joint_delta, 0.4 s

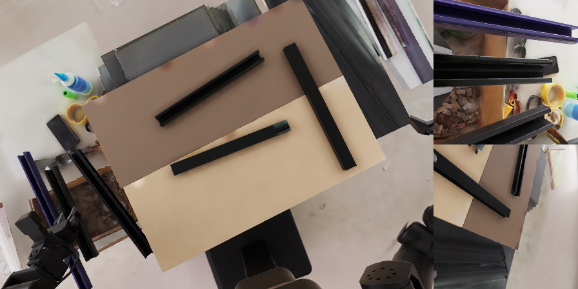R joints 6 -39 -52 -117 11 57 96, 360 -534 217, 71 41 -58, 50 -87 0, 107. L joints 15 56 27 -106 75 74 18, 392 521 16, 49 6 -87, 11 -99 0, 37. Camera 396 -24 919, 5 1 -100, -35 -94 -3

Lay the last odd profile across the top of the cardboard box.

L526522482509517453501463
